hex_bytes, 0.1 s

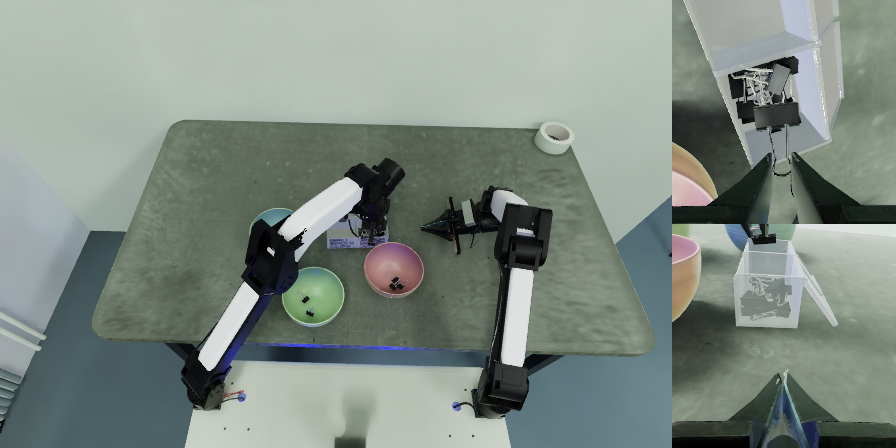R 257 895 600, -97 25 3, 2 -7 100, 0. L 120 827 572, 20 95 25, 17 -28 94, 11. Camera 922, 1 83 56, 100 -1 0

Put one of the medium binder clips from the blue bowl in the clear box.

800800800800800800FFF80F7FA80E784818744FFF
